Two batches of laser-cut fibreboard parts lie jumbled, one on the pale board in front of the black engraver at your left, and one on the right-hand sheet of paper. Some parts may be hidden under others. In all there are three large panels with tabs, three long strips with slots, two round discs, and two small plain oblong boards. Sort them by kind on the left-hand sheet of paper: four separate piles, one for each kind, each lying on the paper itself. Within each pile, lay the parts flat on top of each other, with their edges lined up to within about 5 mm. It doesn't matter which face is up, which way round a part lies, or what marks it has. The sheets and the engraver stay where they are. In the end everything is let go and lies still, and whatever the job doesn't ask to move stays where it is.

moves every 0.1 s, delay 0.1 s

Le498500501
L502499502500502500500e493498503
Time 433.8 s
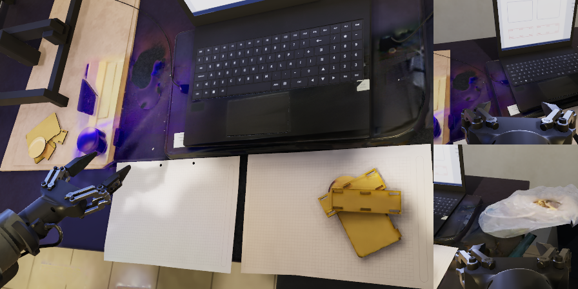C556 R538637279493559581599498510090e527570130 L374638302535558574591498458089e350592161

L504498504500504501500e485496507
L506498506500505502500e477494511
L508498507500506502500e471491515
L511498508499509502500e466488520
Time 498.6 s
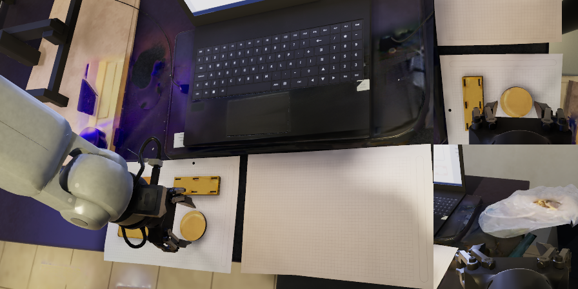C556 R538637279493559581599498510090e527570130 L389677279494600500489499401066e374521306

L491477505501493499517
L481468508500486498517
L473466513501482498513
L471468515501482499500e472458467
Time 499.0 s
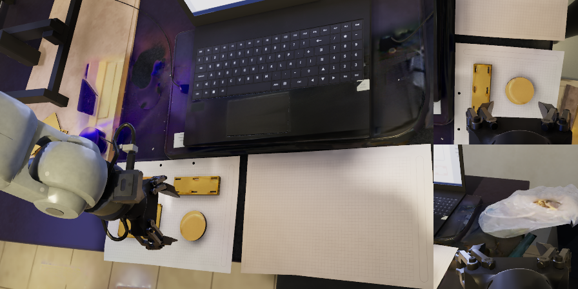C556 R538637279493559581599498510090e527570130 L384668282495600500501500400081e367511300

L469469514501482499500e475461465
L469470517501482498500
L469470516501482498500
L468471519502482499500
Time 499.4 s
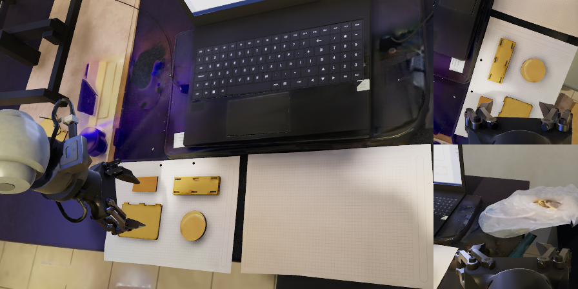C556 R538637279493559581599498510090e527570130 L373656287498600499526499403082e357496287

L481483512501489499500
L493494505501496499500
hold
hold
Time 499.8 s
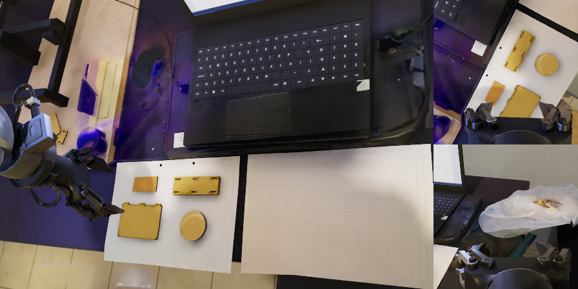C556 R538637279493559581599498510090e527570130 L366650291499600500538500407082e353490279

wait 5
L498501501e501501502
L494505503499497500500e501504505
L486509506497493500500e501508509
L478514510496490499500e500512512
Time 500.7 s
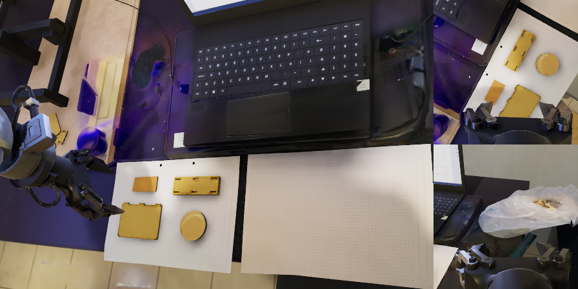C556 R538637279493559581599498510090e527570130 L365651291500600499540499409082e353491280

L469518515497487499500e499516515
L461521518497485500500e499520517
L453522521497484500500e499523519
L446523525498484500500e499527520
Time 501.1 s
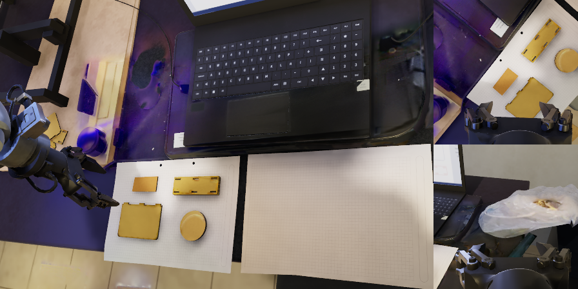C556 R538637279493559581599498510090e527570130 L352659297504600493559492420082e352499286

L437522528500485501500e499530520
L431519530501486501500e498532520
L425516531502488502500e498535519
L421511533503491503500e498537518
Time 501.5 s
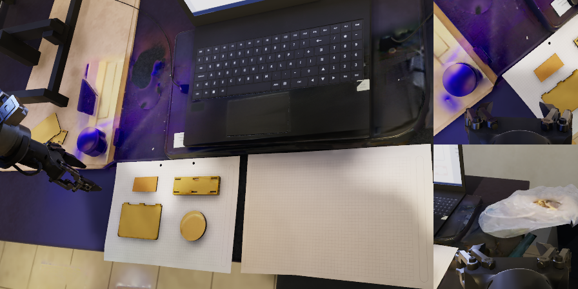C556 R538637279493559581599498510090e527570130 L327667307506600494574492433082e352511294

L421506534504494503500e497538516
L422501535505498503500e497539513
L426496534505502504500e497539511
L433492533504505504500e497538509
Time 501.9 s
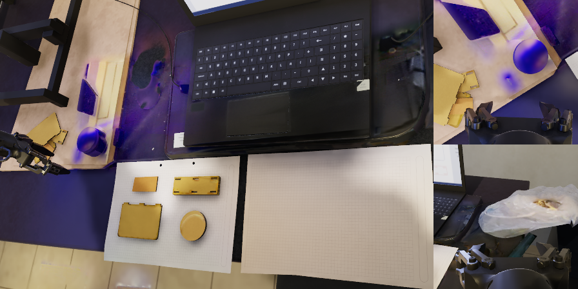C556 R538637279493559581599498510090e527570130 L302669318505600500577496437082e351524299

L443490532503508503500e496537506
L452489530502511503500e496535504
L462489528501512503500e497532503
L472490526500513503500e498529502
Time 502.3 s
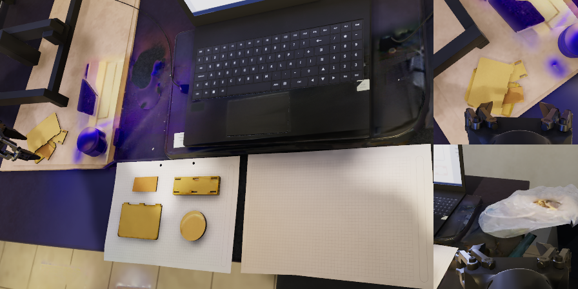C556 R538637279493559581599498510090e527570130 L282665330503600503570500428082e349538301

L480492521499513502500e498526500
L487494517499512501500e497522499
L491496512498511501500e497518499
L495498509498508501500e498513499
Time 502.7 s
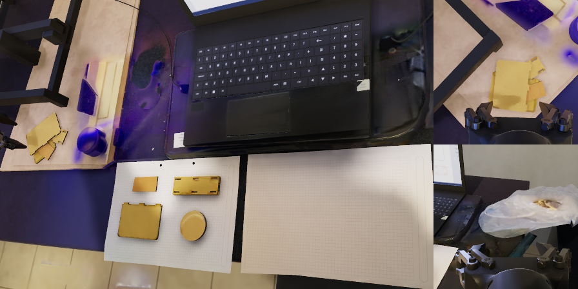C556 R538637279493559581599498510090e527570130 L275662337501600502557500418082e348548301

L498499507499505501500e499508499
L499500503e500504500
hold
hold
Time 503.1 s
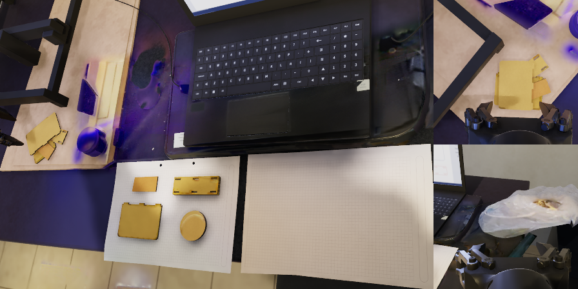C556 R538637279493559581599498510090e527570130 L274662339500600500552500414082e348551301

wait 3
L508511505497500502500
L514522509493501505500
L517528511492503506500
L513527509493503506500
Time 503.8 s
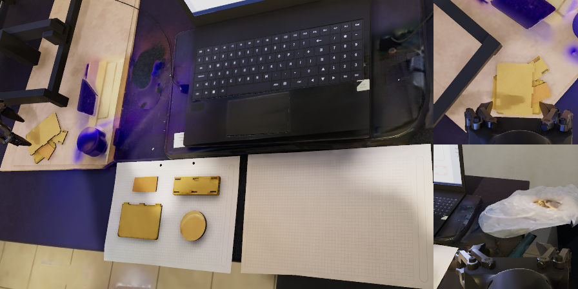C556 R538637279493559581599498510090e527570130 L278668342494600493551497414082e350557302

L505520502496502503500
L502513501
L499506500
L499503499
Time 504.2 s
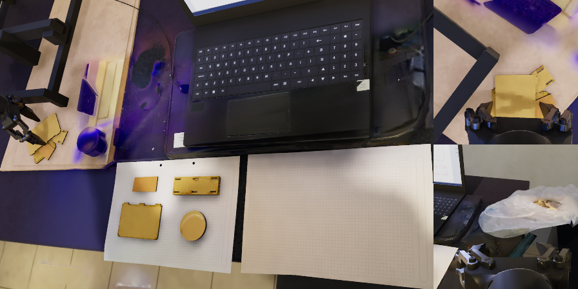C556 R538637279493559581599498510090e527570130 L279674342491599489549495413082e352563302

L500501500500499500480
L500501500500499500480e495497498
L500501500500500500486e496497498
L501500501501499499492
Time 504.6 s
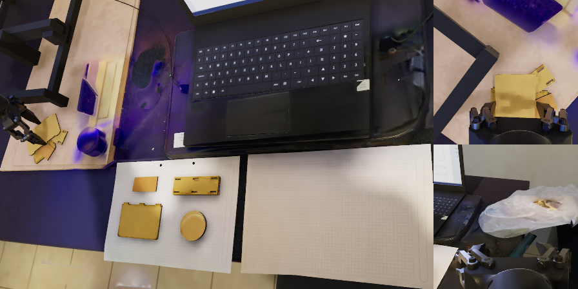C556 R538637279493559581599498510090e527570130 L278674342491599489550495413071e351563302

L500500500500500500492
L499500499499500501492
L499496499
L501492501
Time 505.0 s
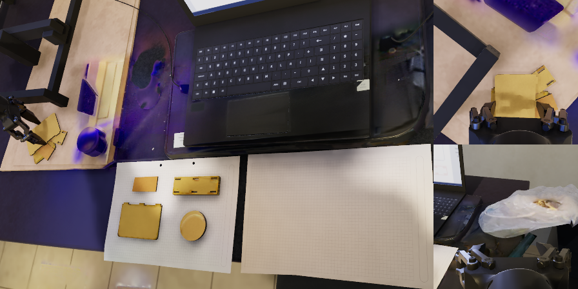C556 R538637279493559581599498510090e527570130 L278674342491599489550495414071e352562302

L507476492501501499490
L512463482502501499490
L516459472
L517463463501498499490
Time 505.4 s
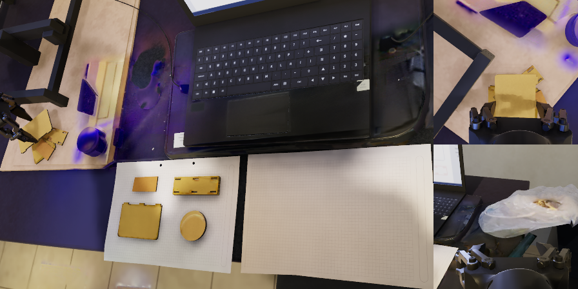C556 R538637279493559581599498510090e527570130 L282664339492599492548496412071e359549306

L519465461501499499490e527448504
L519465461501499499490e524450500
L522467463502500498490
L522467463
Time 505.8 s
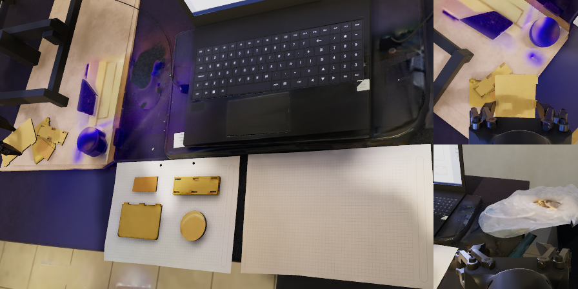C556 R538637279493559581599498510090e527570130 L289650326493600495548498412071e370530308

L522468461501499499490
L522468462502500499490e512450484
L513481474e501463486
L508494493
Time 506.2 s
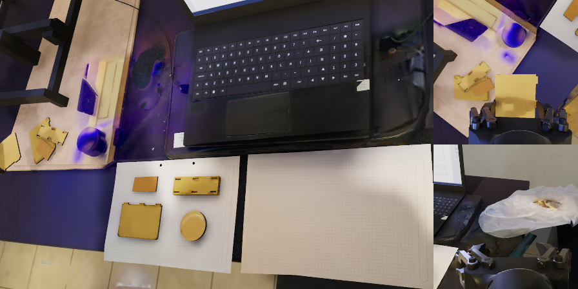C556 R538637279493559581599498510090e527570130 L296637312494600497547500412071e378515305

L503502501
L502501501
hold
hold
hold
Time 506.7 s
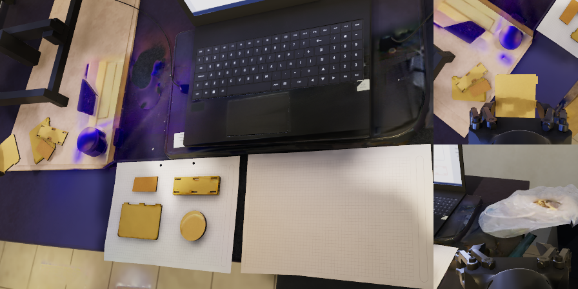C556 R538637279493559581599498510090e527570130 L297637311495600497547500412071e377512304

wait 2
L502504496499500500490e498500500
L507515485497499501490e496499499
L516530470495499501490e493498498
L528542456493501500490e490498497
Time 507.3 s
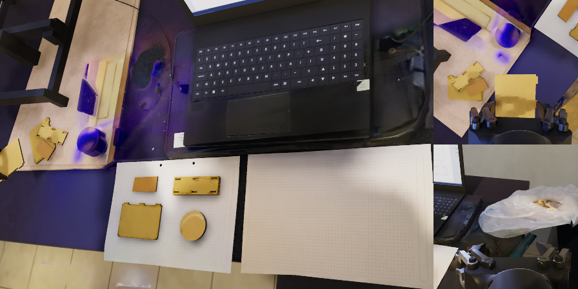C556 R538637279493559581599498510090e527570130 L299642306492599494547498412071e376511303

L540548449492505500490e488497496
L550547449492510500490e487496495
L560543454494516499490e487495494
L567537465498521498490e487495494
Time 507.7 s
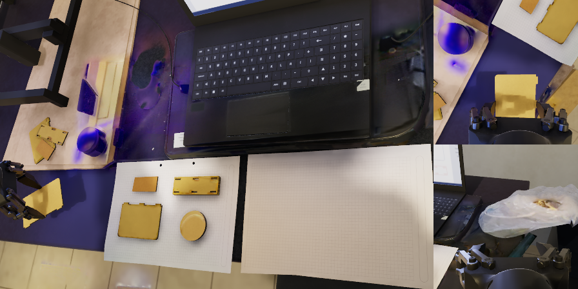C556 R538637279493559581599498510090e527570130 L315660288487598486533491406071e371510302

L574529477501524495490e487496494
L576520487504524493490e488497495
L570512496506522492490e490497495
L558506499506518493490e492498496
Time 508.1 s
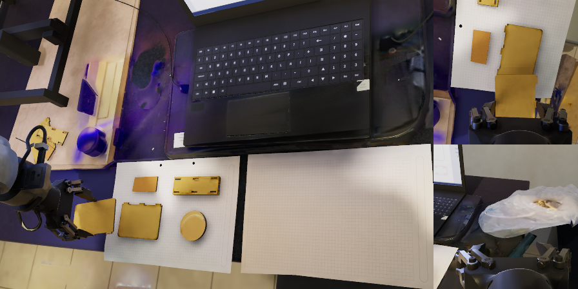C556 R538637279493559581599498510090e527570130 L339668284489599494502495400071e368509300

L538502500504511495490e494499498
L517501498501504497490e497500499
L504500499
L500500499
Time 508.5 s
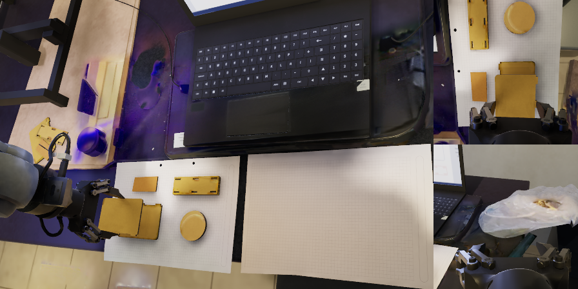C556 R538637279493559581599498510090e527570130 L352669285494600500488500401071e366508299

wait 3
L506507498
L513513497
L514516496
L511515498
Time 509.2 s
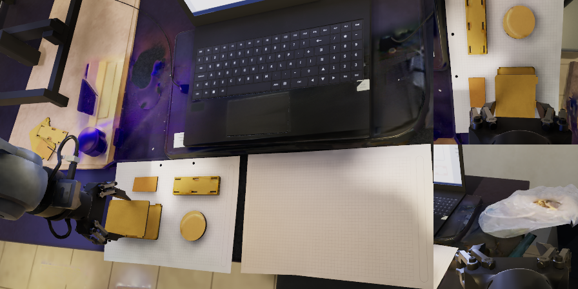C556 R538637279493559581599498510090e527570130 L355673284494600500488500401071e366512301

L505513499
L502511500
L499507501
L500504501
